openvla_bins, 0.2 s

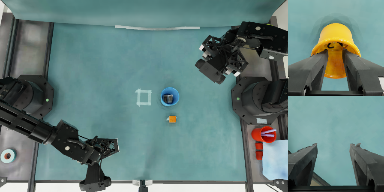R 254 -112 674, 0 23 97, -76 -64 15, 40. L -162 192 700, -2 21 98, -99 16 -5, 17. Camera 788, 1 -21 -98

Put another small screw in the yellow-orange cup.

128 128 128 128 128 128 155 125 123 111 131 122 118 92
